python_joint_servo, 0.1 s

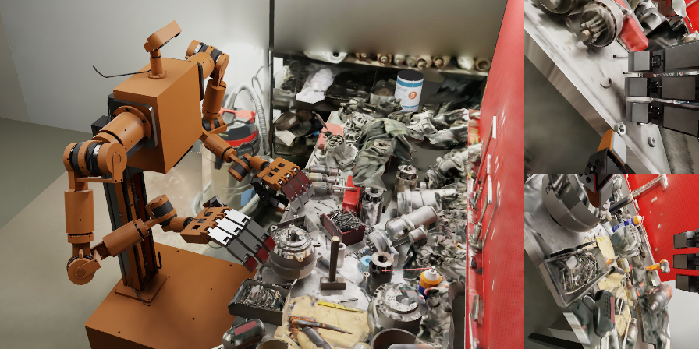R joints 102 -63 -130 -117 -88 70 101, 465 -356 209, 55 25 -80, -37 93 3, 114, tips -129 -32 146, -226 -161 109, -205 -195 105, -176 -220 91. L joints -73 -88 -68 95 -143 -31 -8, 453 96 10, 29 12 -95, 94 16 30, 31, tips -132 64 125, -128 100 123, -103 126 124, -79 150 112. Camera 915 -1471 1281, -28 78 -56, 94 34 0
right.servo_j([1.774, -1.094, -2.270, -2.042, -1.535, 1.215, 1.760])
right.gripper.move(0.114)
right.move_thumb(-0.129, -0.032, 0.146)
right.move_index(-0.226, -0.161, 0.109)
right.move_middle(-0.205, -0.195, 0.105)
right.move_ring(-0.176, -0.220, 0.091)
left.servo_j([-1.279, -1.539, -1.187, 1.651, -2.504, -0.543, -0.145])
left.gripper.move(0.031)
left.move_thumb(-0.132, 0.064, 0.125)
left.move_index(-0.128, 0.100, 0.123)
left.move_middle(-0.103, 0.126, 0.124)
left.move_ring(-0.079, 0.150, 0.112)

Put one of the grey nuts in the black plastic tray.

right.move_index(-0.225, -0.161, 0.110)
right.move_middle(-0.204, -0.194, 0.105)
left.servo_j([-1.279, -1.541, -1.188, 1.646, -2.507, -0.546, -0.144])
left.move_thumb(-0.132, 0.063, 0.126)
left.move_middle(-0.104, 0.127, 0.124)
left.move_ring(-0.080, 0.151, 0.113)
